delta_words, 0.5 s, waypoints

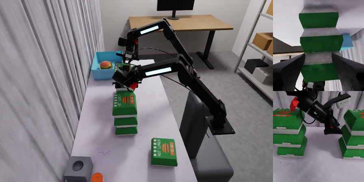R -81 618 1062, -22 74 -63, 96 26 -3, 10. L -67 626 868, -14 61 78, -99 -7 -12, 59. Camera 794, 0 62 78, 100 0 0

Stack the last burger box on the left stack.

R right 120 up 11 away 8 tipleft 1 open 50 L right 133 up 14 near 1 tipnear 3 tipleft 2 open 13
